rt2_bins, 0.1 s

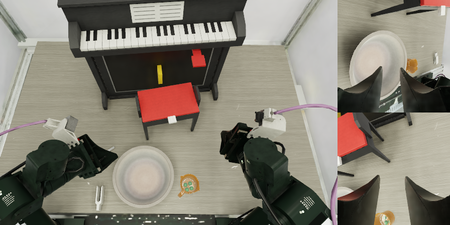R 231 -220 231, 89 6 -44, -8 -95 -29, 40. L 187 108 182, 64 -50 -57, 3 -73 68, 29. Camera 12 -44 826, 43 -2 -90, 0 -100 2

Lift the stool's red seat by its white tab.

0 130 138 127 119 122 137 138 127 120 126 119 124 136 173
